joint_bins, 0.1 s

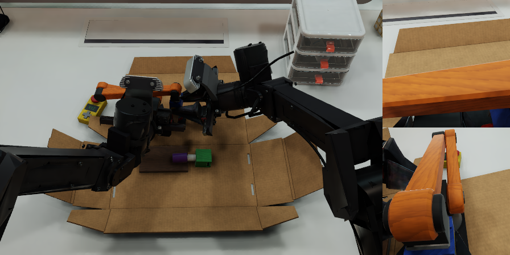R joints 19 143 111 -9 -56 -37, 515 23 62, 12 92 -38, 99 -14 -1, 31. L joints -29 122 68 30 -19 -8, 519 80 51, 90 -12 -42, -13 -99 0, 42. Camera 11 -7 698, 58 0 -82, 0 -100 0

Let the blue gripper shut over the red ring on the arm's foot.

128 128 128 128 128 128 52 128 128 128 128 128 128 124
